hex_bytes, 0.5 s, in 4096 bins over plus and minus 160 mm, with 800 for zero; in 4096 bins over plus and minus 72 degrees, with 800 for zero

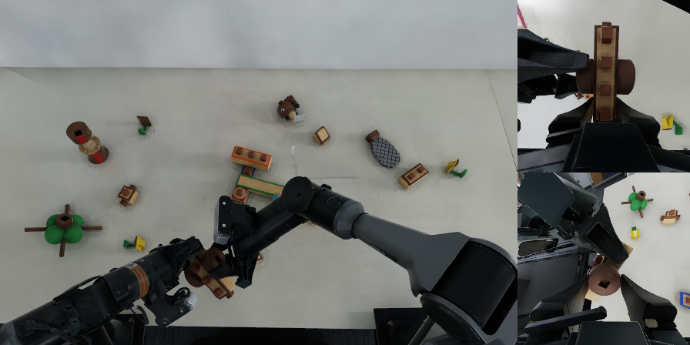R -79 690 135, -69 65 -31, -4 39 92, 51. L -132 694 153, 46 73 51, -70 65 -30, 31. Camera 849, 0 91 42, 100 0 0

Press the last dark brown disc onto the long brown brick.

7F180A7FF7FE800817E4D7FC7EE7FF800800800FFF
